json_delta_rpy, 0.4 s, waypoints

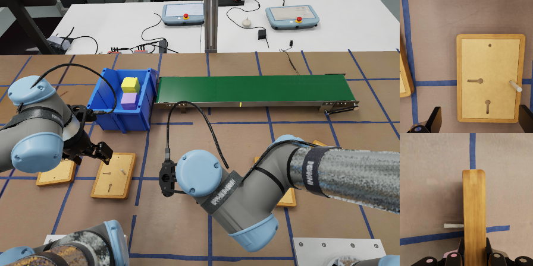R 269 18 110, 38 0 -93, 93 2 38, 22. L 315 357 121, 0 0 -100, 0 -100 0, 88. Camera 3 -7 746, 56 4 -83, 2 -100 -4

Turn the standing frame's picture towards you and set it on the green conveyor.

{"right": {"position": {"x": 24.9, "y": -43.5, "z": 89.3}, "rotation": {"roll": 5.1, "pitch": 5.0, "yaw": -15.6}, "grip": 0.00}, "left": {"position": {"x": 0.0, "y": -0.1, "z": -0.1}}}
